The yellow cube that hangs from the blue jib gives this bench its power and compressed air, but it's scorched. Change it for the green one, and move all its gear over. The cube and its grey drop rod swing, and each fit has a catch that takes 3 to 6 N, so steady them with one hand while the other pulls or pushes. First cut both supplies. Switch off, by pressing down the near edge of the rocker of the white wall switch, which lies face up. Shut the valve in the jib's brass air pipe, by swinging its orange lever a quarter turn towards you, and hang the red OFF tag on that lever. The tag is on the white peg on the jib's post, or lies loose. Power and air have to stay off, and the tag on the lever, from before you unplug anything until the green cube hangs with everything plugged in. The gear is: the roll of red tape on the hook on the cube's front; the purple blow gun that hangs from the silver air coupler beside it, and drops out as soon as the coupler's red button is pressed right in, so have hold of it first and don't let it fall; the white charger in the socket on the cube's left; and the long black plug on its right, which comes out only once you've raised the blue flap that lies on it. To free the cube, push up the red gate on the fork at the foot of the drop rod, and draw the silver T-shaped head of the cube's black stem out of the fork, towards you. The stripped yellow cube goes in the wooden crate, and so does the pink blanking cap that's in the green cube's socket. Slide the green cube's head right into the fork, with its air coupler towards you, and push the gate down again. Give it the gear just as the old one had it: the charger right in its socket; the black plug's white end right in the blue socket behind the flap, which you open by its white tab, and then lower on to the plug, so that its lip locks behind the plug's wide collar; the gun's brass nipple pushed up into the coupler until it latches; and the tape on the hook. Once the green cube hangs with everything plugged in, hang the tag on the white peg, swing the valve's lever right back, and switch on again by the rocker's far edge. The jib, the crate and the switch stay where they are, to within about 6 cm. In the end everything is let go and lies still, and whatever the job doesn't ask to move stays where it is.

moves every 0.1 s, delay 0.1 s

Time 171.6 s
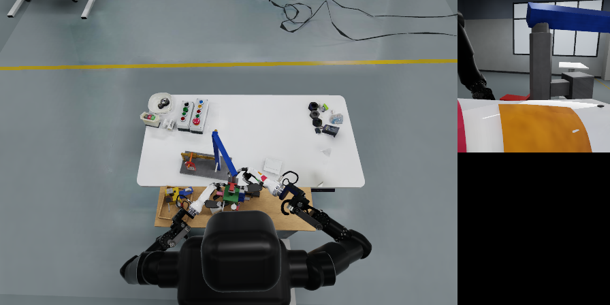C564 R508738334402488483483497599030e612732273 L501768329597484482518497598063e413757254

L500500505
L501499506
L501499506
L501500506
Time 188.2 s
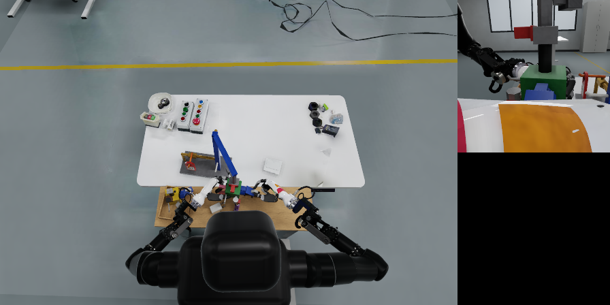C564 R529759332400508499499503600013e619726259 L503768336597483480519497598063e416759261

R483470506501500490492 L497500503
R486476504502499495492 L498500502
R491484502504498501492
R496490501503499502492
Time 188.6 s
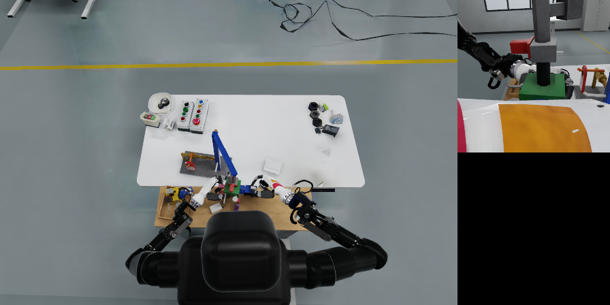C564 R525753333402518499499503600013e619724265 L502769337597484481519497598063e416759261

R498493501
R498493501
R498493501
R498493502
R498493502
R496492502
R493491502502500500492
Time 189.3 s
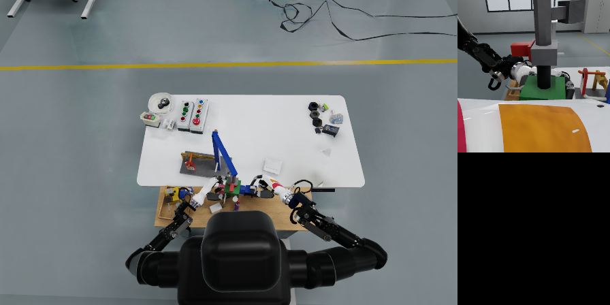C564 R525753333402518499499503600013e619724265 L502769337597484481519497598063e416759261

R492491502
R494492502e501493510
R496493501e502492508
R498494501
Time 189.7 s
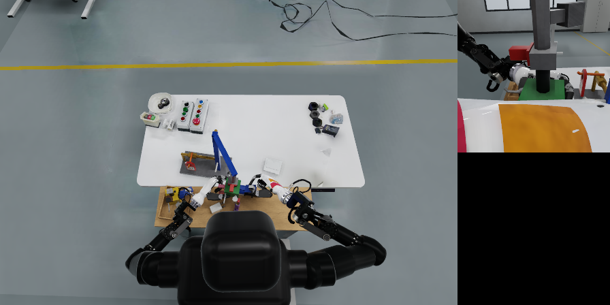C564 R524752333402519499500503600013e619724268 L502769337597484481518497598063e416759261

R498494501
R498494501
R498494501
R498494501
R498494501
R498494501501500500524
R498494501501500500524
R498494501501499501514
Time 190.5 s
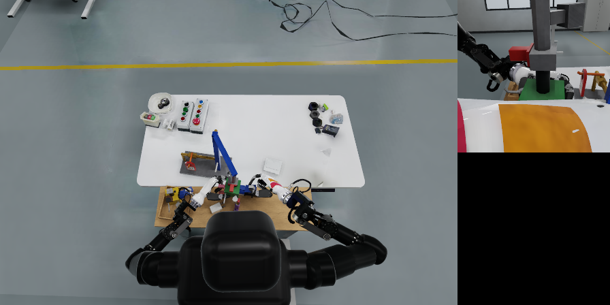C564 R523751333402518499500502600020e619723268 L502769337597484482518497598063e416759261

R500503500
R501503500
R501502499
hold
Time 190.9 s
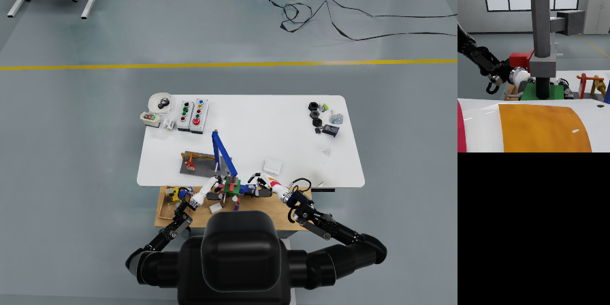C564 R523750334402518499499502600026e619722268 L502769337597484482518497598063e416759261

R512498500
R523496500
R530510503502499496500
R529523503503497494500
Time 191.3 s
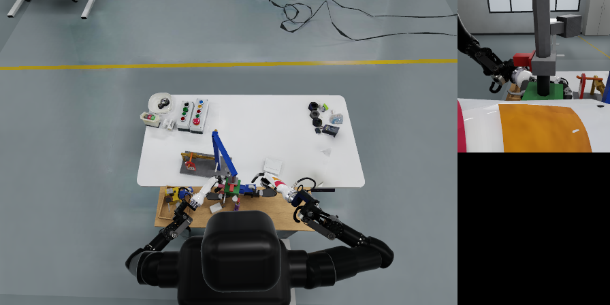C564 R530750334402519497497500600026e622718265 L502769337597484482518497598063e416759261

R526526502502497494500
R518530503500499495506
R512534504498501496506
R507533503497501498500
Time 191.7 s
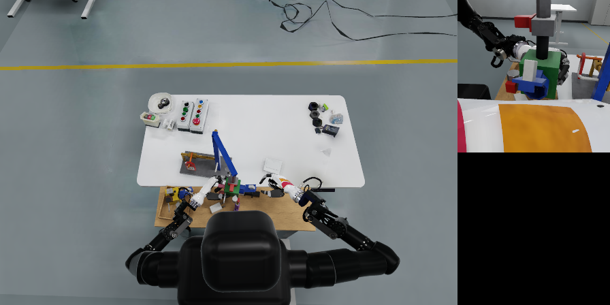C564 R538762336404527495494498600029e622717261 L502769337597484482518497598063e416759261

R506533504497501498500
R507535504497502497500
R506532504497502497500
R506532504498501498505
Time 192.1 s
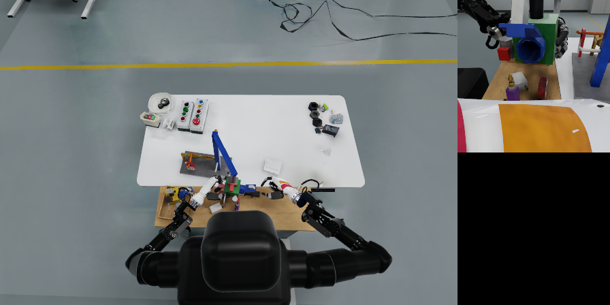C564 R540775337405531496497502600029e620723262 L502769337597484482518497598063e416759261

R506532504498501498505
R506530504498501497500
R503518502
R502514502499501499500
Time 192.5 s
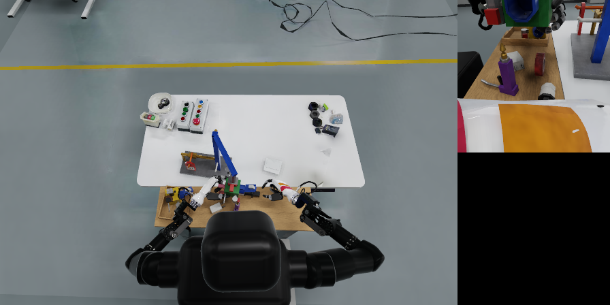C564 R543786339406534496498504600032e618727263 L502769337597484482518497598063e416759261

R503516503
R503515502499500499500
R502512502
R501509502499500499500
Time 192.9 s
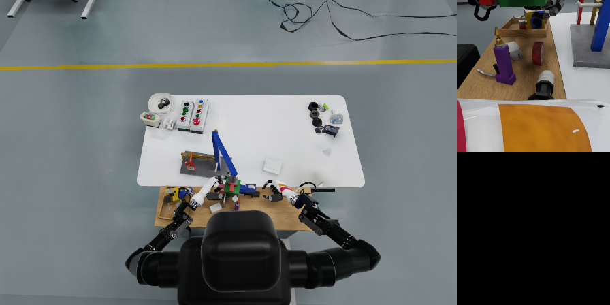C564 R544792340406535497498505600032e616730264 L502769337597484482518497598063e416759261

R501508501
R501507501
R501507501499501499500
R502507501
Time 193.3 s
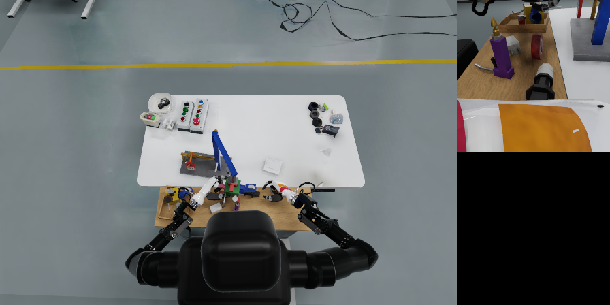C564 R544795340407536497499507600032e615731265 L502769337597484482518497598063e416759261

R501506502
R501504501
hold
hold
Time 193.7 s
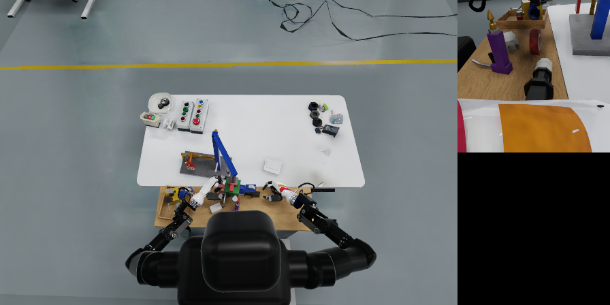C564 R545797340407537497499507600032e615732265 L502769337597484482518497598063e416759261

hold
R494504500
R489507500
R488507500
R494504500
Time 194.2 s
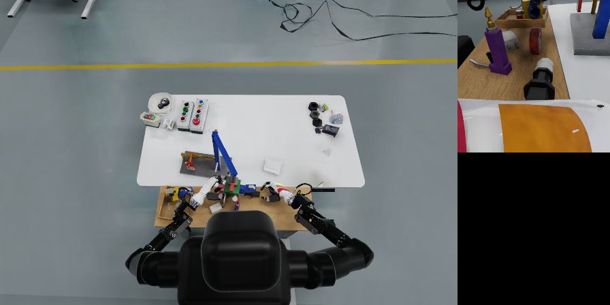C564 R541799340407537497499507600032e613734266 L502769337597484482518497598063e416759261

R495503500
R495504501
R494504500
R494504500
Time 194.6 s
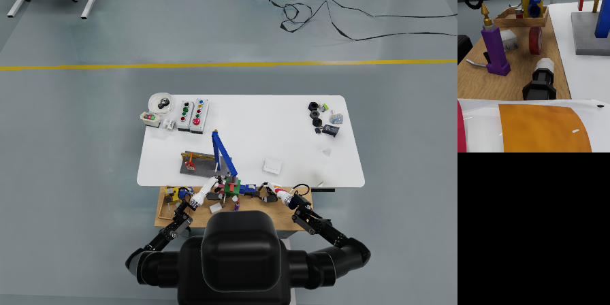C564 R539800340407537497499507600032e612735267 L502769337597484482518497598063e416759261

R494504500
R494504500
R497503500500500500475
R499501500500500500475
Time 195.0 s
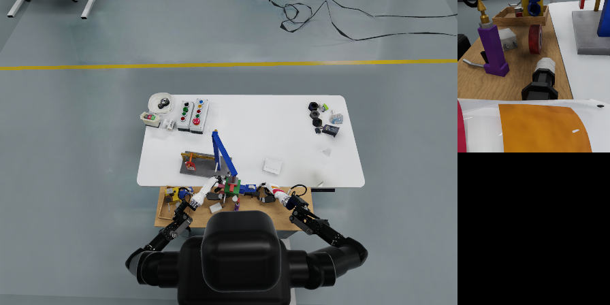C564 R537802340407536497499507600025e611737267 L502769337597484482518497598063e416759261

R500500501500500500489
R500500501500500500489
R500500500500500500489
hold
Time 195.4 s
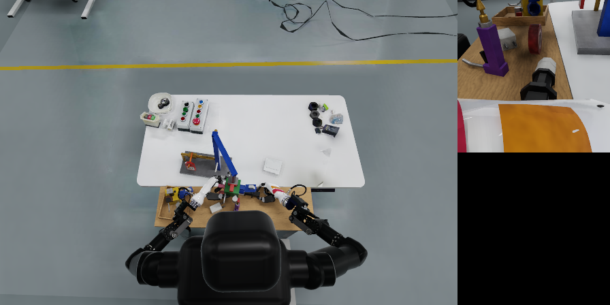C564 R537802340407537497499507600025e611736267 L502769337597484482518497598063e416759261

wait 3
R502484499
R503469498501501500490
R512458494504502502490
R520456487504503503490
R526456484504504502490
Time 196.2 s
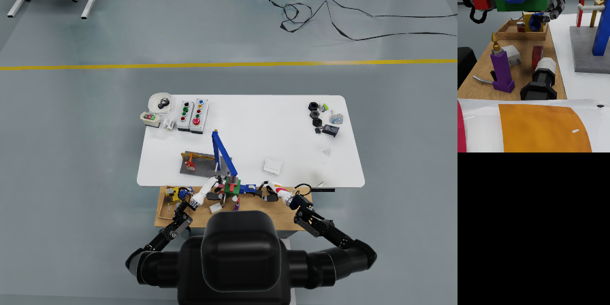C564 R541786337406534500502503600024e617728262 L502769337597484482518497598064e416759261

R525456483505504502490
R512455482502498505490
R499454482498491507490
R498472491499494503490
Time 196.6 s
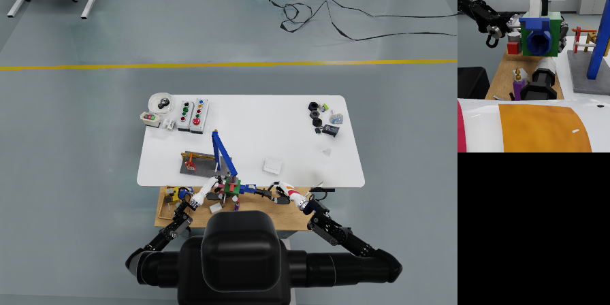C564 R546767330403526498499502600024e624714255 L502769337597484482518497598064e416759261

R502492499
hold
hold
hold
